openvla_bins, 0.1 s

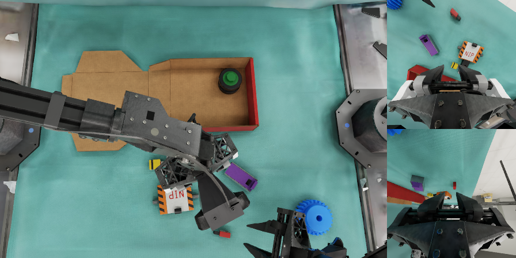R 130 235 573, -60 3 80, -22 95 -21, 32. L 13 88 566, 10 34 93, -89 45 -7, 43. Camera 680, 2 -21 -98

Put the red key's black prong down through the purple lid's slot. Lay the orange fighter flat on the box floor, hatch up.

127 129 130 127 129 128 123 119 131 132 133 127 140 150
